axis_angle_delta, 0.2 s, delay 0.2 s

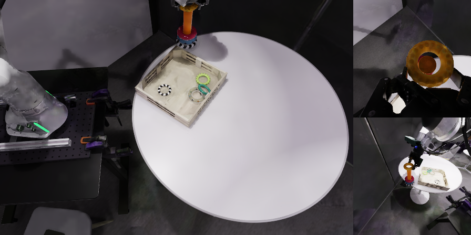R 586 389 208, 1 46 -89, 100 -2 0, 86. Camera 469 -437 826, 4 45 -89, 100 -8 0

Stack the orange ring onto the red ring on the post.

position: 0.0 -0.1 -2.5; rotation: 0.50 -0.44 0.75 0.5; gripper: 6.6
